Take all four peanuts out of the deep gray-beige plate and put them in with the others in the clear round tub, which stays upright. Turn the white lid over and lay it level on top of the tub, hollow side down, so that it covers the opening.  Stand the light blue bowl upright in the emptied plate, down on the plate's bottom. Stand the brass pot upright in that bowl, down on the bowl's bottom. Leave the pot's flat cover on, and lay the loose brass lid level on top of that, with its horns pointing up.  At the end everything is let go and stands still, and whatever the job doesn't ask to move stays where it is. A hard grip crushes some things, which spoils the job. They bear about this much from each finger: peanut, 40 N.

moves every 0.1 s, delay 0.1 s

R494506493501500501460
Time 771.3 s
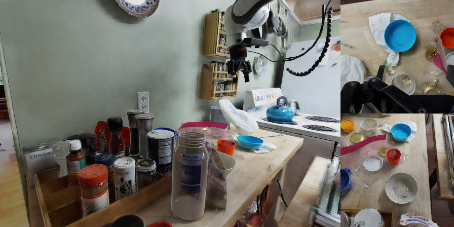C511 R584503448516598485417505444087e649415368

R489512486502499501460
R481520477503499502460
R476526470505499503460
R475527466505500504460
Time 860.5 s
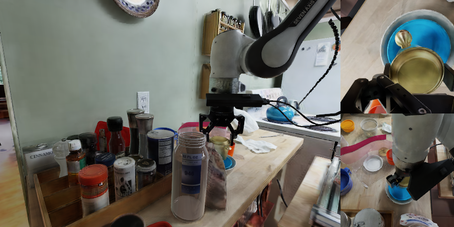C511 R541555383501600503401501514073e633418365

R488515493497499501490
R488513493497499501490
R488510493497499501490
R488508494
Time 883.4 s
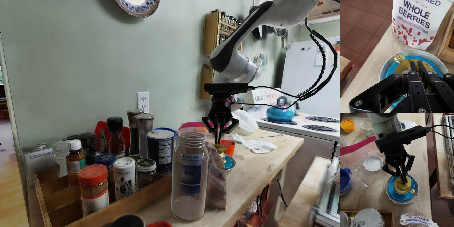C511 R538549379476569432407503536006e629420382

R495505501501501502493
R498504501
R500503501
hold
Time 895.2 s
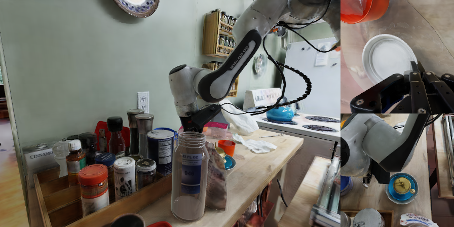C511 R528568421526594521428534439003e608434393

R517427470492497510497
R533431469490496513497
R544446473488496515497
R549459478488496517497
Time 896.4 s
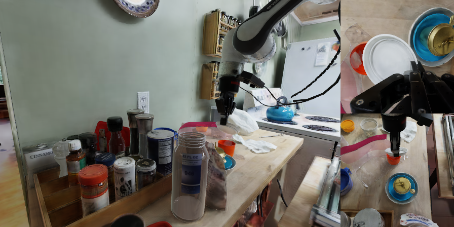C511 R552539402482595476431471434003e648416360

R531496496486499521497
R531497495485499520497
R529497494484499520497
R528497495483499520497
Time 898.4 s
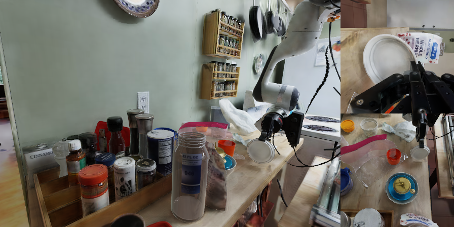C511 R584554395434525429483403482003e634425399

R498512504
R500510506
R502509508
R504509509
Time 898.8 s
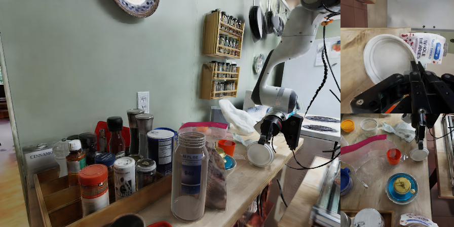C511 R584556396434525429483403482003e631427402

R506510510
R506511509
R506510508
R505510508
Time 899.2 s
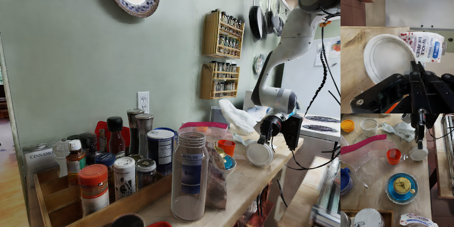C511 R585556396434523429484403483002e631427403

R505510507
R505510507
R505510507
R505510506
R505510505
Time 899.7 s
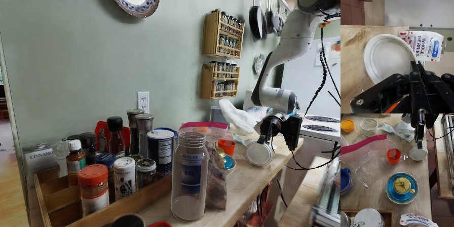C511 R585556397433522429485403484003e631428403

R505510504
R505510504
R505510504
R512515511503499497523
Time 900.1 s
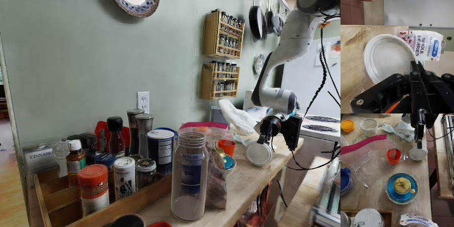C511 R585556397433522429485403484003e631428404

R519520519503499497522
R524525524508499492521
R525526523512499488511
R521523518515499485500
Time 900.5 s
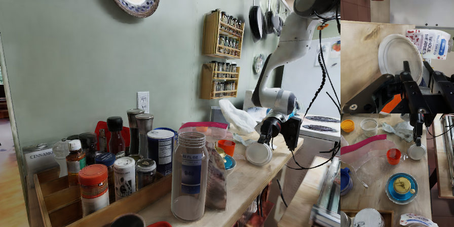C511 R590562404434531431479405478025e631429406

R517517514517499483500
R514511511518499482500
R514507509519499481500
R516501510519500481500
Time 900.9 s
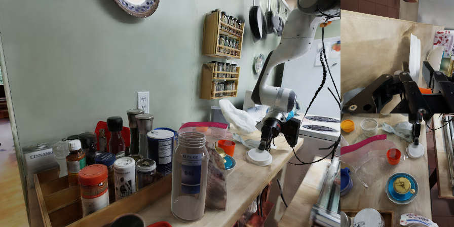C511 R595571410442553438465415461025e633426401

R519497513519501481500
R515489508516502484500
R509482502513502488500
R504475495513501488500
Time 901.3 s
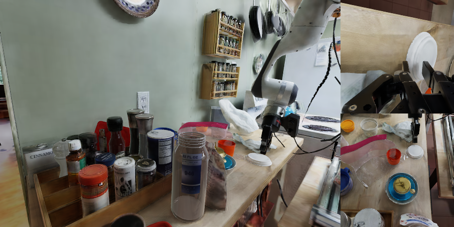C511 R599572415453571448453430447025e639421390

R501471492515500486500
R496471490518499485500
R491471488520499485500
R488475485521499486500
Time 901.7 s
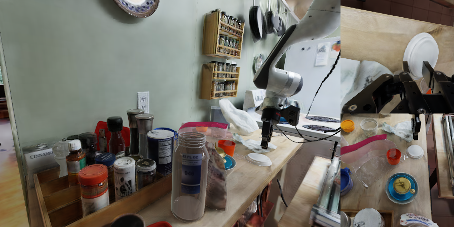C511 R599566415467584457445446436025e648417377

R487481484521499486500
R486488483521498486500
R484494483521497486500
R483499483520497487500
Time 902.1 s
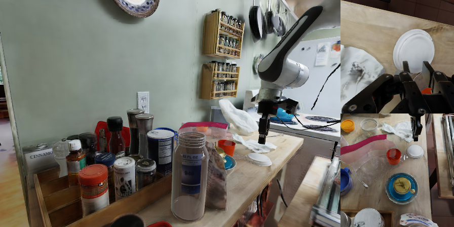C511 R594562412481595473442468425025e655415364

R485501485518498489500
R487502487515498491500
R493501492511500495500
R495501494509500496500
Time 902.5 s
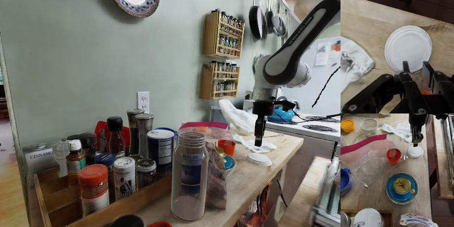C511 R589563408492599487443485419025e654416359

R497501496508501496500
R496502495508500496500
R496502495509500496500
R496503496509500496500
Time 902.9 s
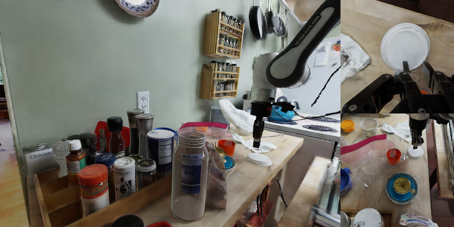C511 R586563406496600493445492417025e653416358

R496504497509500495500
R499503499507501497500
R500502500504502498500
R501501502503502499500
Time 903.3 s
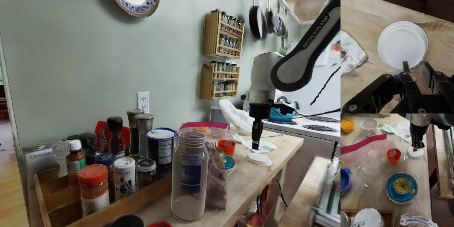C511 R585563405500600498446498416025e651416357

R502501503502502499500
R502501503502502500500
R501501503
R501500502
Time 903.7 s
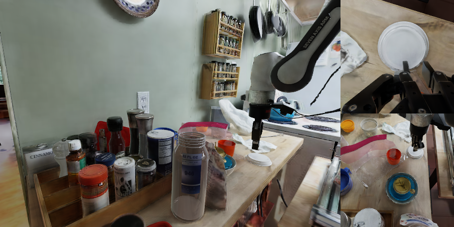C511 R585564405500600499445499417025e651416357

hold
hold
R502500500
R502500500
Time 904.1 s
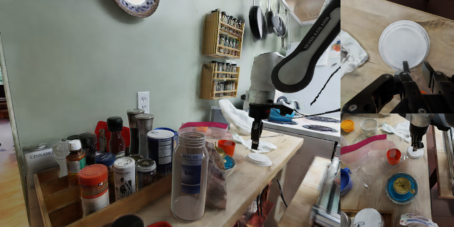C511 R585564406500600499444500417025e651416357

hold
hold
hold
hold
R500504502501500500540
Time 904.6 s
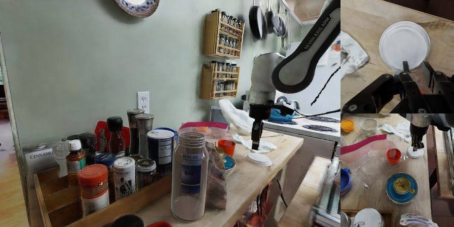C511 R585564406500600500444500417025e650416357

R501509504501500500540
R501513505500500500540
R501517505499500499540
R500520505499500499540
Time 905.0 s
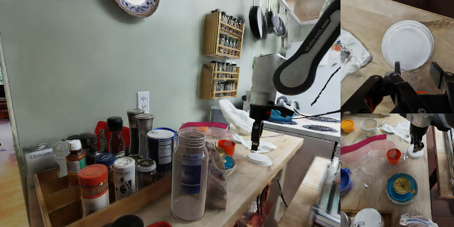C511 R586566407499600501444501417057e649416358

R499521505499500499530
R498522503498500499520
R497522501498500499511
R496521500
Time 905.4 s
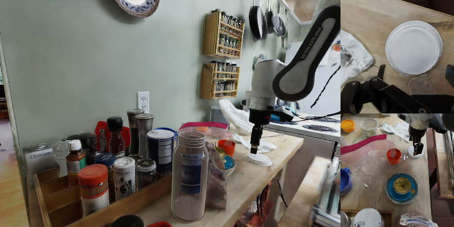C511 R587571408500600502445501417087e644416364

R495519500
R494517500
R494515501
R494514501
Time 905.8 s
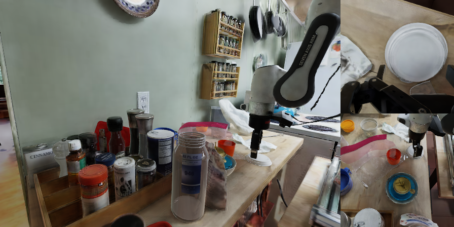C511 R587575408500600502445502417087e639416369

R494514501
R494512500
R495509500
R495507500
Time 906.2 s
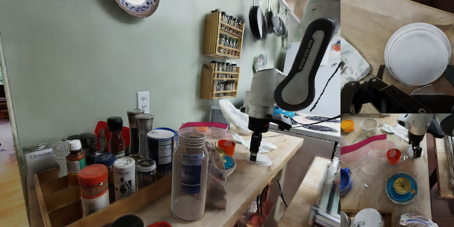C511 R587578408500600501445501417087e637417372

R495504501
R495503501
R495503501
R496503501
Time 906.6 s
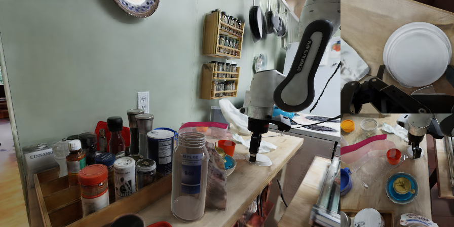C511 R587578409500600501445501417087e636417374

R498503500
R499502500
hold
hold
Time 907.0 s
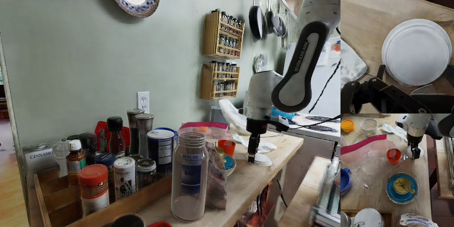C511 R586579409500600500444500417087e635418375

hold
hold
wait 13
R502500499500500500478
R502500499500500500478
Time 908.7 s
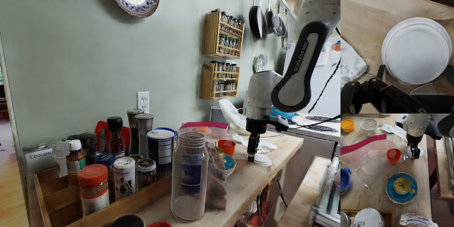C511 R586579409500600500444500417084e635418375

R501500499500500500480
R502501498499500500485
R503503497499500499488
R504505496498500499490
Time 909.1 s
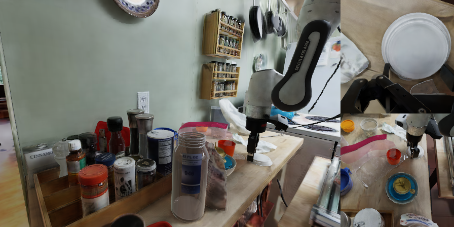C511 R585577410499600502444501417073e636417374

R504505495498500499491
R504505495498500499491
R504505495498500499491
R504505495
R504505495
R504506495
R504506495
R504506495
R504506495
R504506495
R504506495
R504506495
R504506495
R504506495
R504506495
R504506495
R504506495
R504506495498500499515
R504506495498500499515
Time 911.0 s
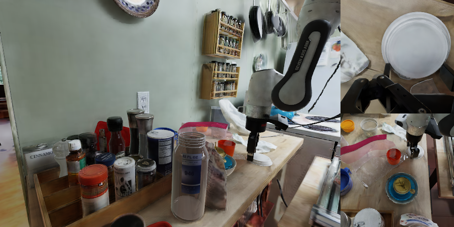C511 R585577410499600502444501417073e636417374

R504506495498500499514
R502505496498500499505
R500503498
R498502499
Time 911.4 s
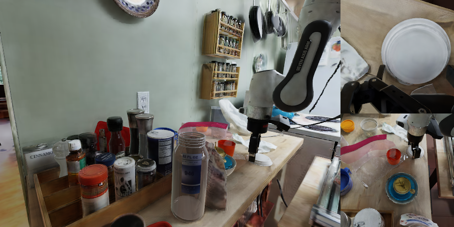C511 R587578409500600501444501417087e635417374

R498501500
R497501501
R497500501
R497500501
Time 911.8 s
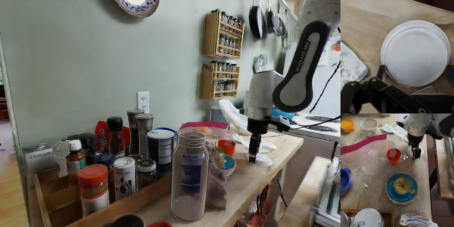C511 R587579408501600500444500417087e635418375

R498500501
hold
hold
R501490500
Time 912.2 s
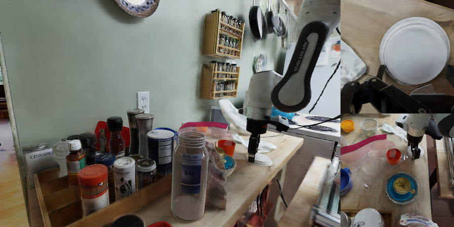C511 R586579408500600500444500417087e635418374

R501479500
R500459501
R500441503
R502448503503500501500
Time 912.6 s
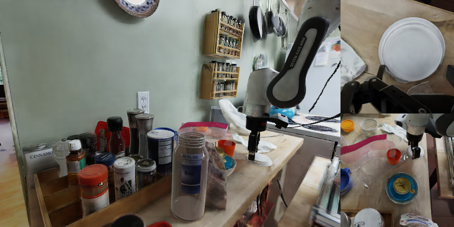C511 R585573408502600497444498417087e639417369

R504462503504500502500
R507480501504500501500
R509493500
R510499500
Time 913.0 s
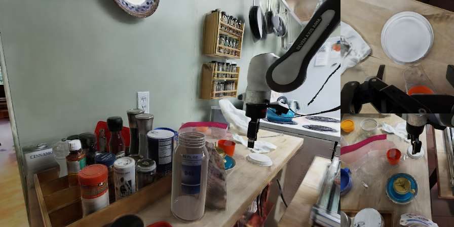C511 R584564408500600499445499417087e648416359

R509500501
R507499501
R504498502
R502497503
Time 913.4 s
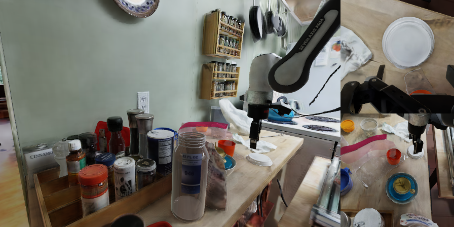C511 R586564408501600499445500417087e649416358

R500498503
R500499502
hold
hold
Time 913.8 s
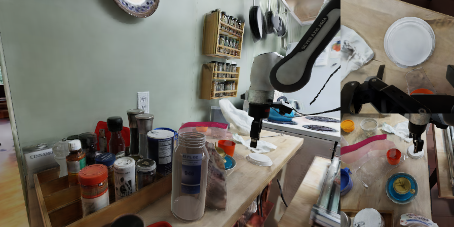C511 R586563408500600500445500417087e650416357

hold
hold
hold
hold
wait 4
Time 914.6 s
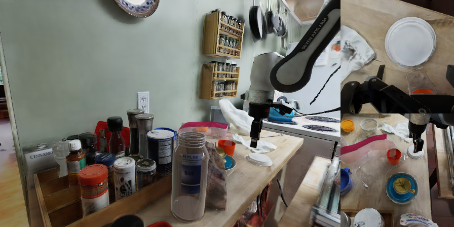C511 R586563409500600501444501417087e650416357

hold
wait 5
R498500501
R499512501
R500522501
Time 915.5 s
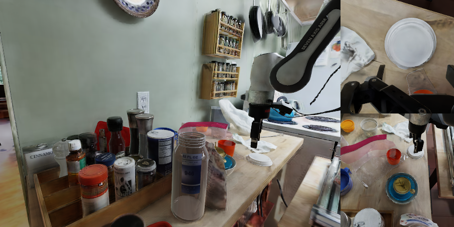C511 R586564409500600501444501417087e648416358

R502529500
R504526498
R503524498
R502520498
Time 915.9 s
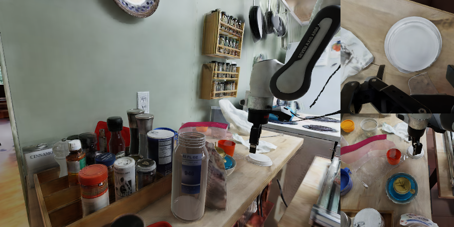C511 R586571409500600501444501417087e643416364

R501517499
R501515499
R500513500
R500512500
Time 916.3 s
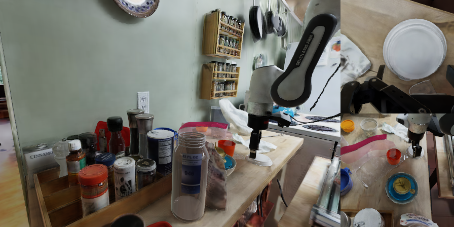C511 R587575408501600501445501417087e638417370

R500511500
R499511500
R499509500
R499506500
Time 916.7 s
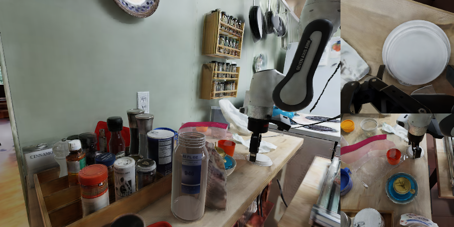C511 R587578408501600501445501417087e636417374

R499503501
hold
hold
R500500501500500500477
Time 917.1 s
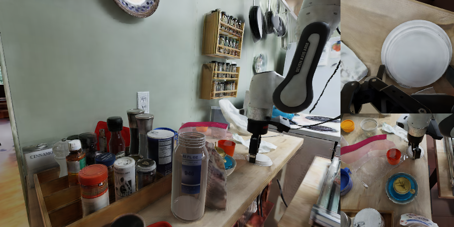C511 R587579408501600500444500417087e635418375

R500500500500500500477
R500500500500500500480
R500500500500500500480
R500500500500500500480
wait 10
R500494500
R500489500
R500476501
